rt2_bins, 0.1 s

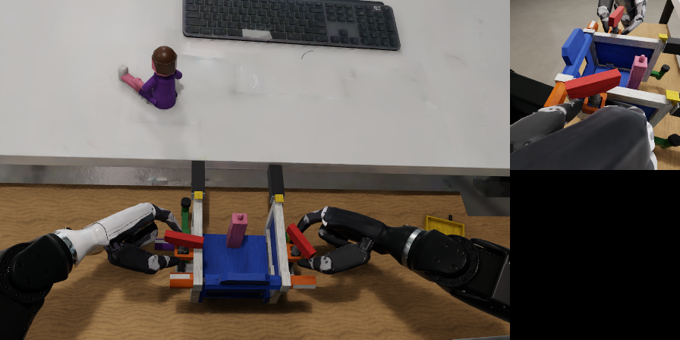R 373 23 6, -26 84 -48, 96 28 -2, 25, tips -22 91 167, -23 137 174, -27 102 120, -46 104 116, -64 103 111. L 365 189 7, -16 -86 -49, 98 -18 -1, 25, tips -6 92 164, -5 138 175, 7 99 121, 26 105 118, 44 109 116. Camera 8 192 713, 57 -13 -81, -2 -99 14

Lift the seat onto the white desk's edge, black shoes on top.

0 128 130 129 128 128 128 255 128 128 128 128 128 128 128 128 128 128 128 128 128 128 128 128 130 129 128 128 128 255 128 128 128 128 128 128 128 128 128 128 128 128 128 128 128
